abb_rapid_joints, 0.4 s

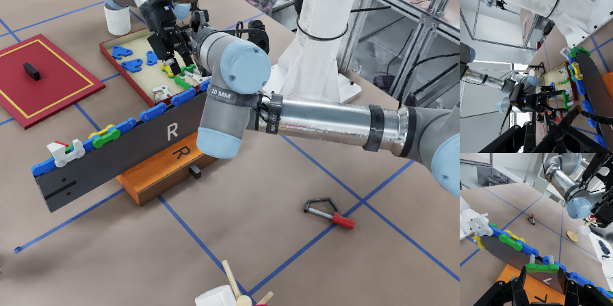R joints 37 -68 97 -22 123 -25, 413 -76 220, 6 78 -63, 87 27 41, 64. L joints -47 -141 -71 -188 -150 70, 434 -14 352, -32 -85 -42, 14 39 -91, 19. Camera 936 621 904, -47 -46 -75, -75 66 7
T_ROB_R: MoveAbsJ [36.8,-67.9,97.1,-22.3,122.6,-25.4], vmax, fine, tool0;
T_ROB_R: g_MoveTo 63.6;
T_ROB_L: MoveAbsJ [-47.3,-140.5,-71.2,-188.1,-150.0,70.4], vmax, fine, tool0;
T_ROB_L: g_MoveTo 19.2;

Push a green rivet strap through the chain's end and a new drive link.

T_ROB_R: MoveAbsJ [37.0,-67.1,95.2,-22.4,124.3,-13.0], vmax, fine, tool0;
T_ROB_R: g_MoveTo 23.6;
T_ROB_L: g_MoveTo 19.1;
